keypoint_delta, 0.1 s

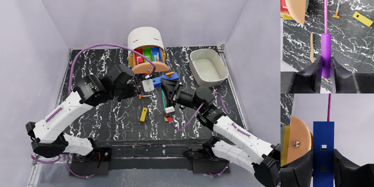R 80 643 424, -91 1 41, -1 -100 0, 32. L -71 623 384, 41 74 54, 24 48 -84, 16. Camera 951, -2 86 50, 100 3 0

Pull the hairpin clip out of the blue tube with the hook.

R499501499500469500501533500 L491499496495492514502507488
